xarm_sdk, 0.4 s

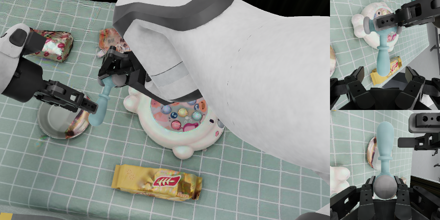R 459 151 173, -4 70 -71, -3 71 70, 34. L 374 190 186, 4 -71 -70, -22 -69 69, 75. Camera 115 -31 840, 40 8 -91, 19 -98 0
right.set_servo_cartesian([459.4, 150.6, 172.5, 135.3, -0.1, -177.2])
right.set_gripper_position(340)
left.set_servo_cartesian([374.1, 189.7, 185.7, 135.3, -10.3, -7.3])
left.set_gripper_position(750)

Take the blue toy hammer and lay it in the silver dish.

right.set_servo_cartesian([458.9, 150.3, 172.7, 135.4, -0.1, -177.2])
right.set_gripper_position(0)
left.set_servo_cartesian([374.9, 176.3, 164.0, 136.4, -10.6, -8.6])
left.set_gripper_position(751)
